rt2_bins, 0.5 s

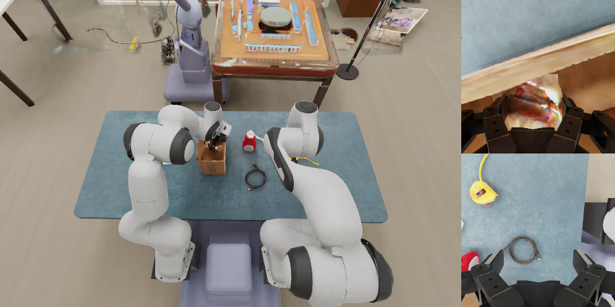R 321 -249 300, -5 -1 -100, -100 -2 5, 85. L 545 95 54, 1 3 -100, -95 30 0, 60. Camera -185 -37 1224, 50 3 -87, 4 -100 -1

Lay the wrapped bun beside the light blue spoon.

0 128 128 128 128 128 128 0 125 128 201 128 128 169 196
